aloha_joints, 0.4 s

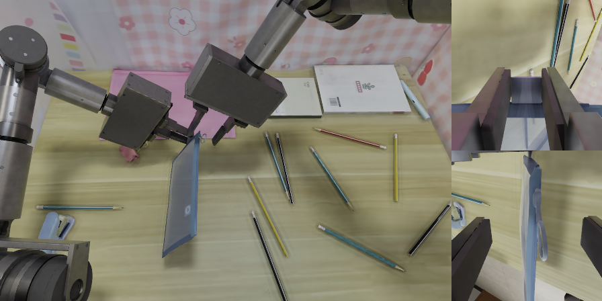R joints -10 108 117 24 4 63 13, 500 103 142, -24 51 -83, -8 -86 -50, 48. L joints -121 -99 91 -77 -48 102 -25, 533 147 86, -8 -81 -58, 15 -58 80, 16. Camera 212 81 586, 49 -4 -87, -4 -100 2
[-2.107, -1.734, 1.593, -1.336, -0.846, 1.772, -0.443, 0.20, -0.166, 1.892, 2.047, 0.410, 0.073, 1.102, 0.235, 0.60]

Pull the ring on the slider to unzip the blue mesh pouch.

[-2.107, -1.734, 1.593, -1.336, -0.846, 1.772, -0.443, 0.00, -0.166, 1.892, 2.047, 0.416, 0.073, 1.097, 0.235, 0.41]
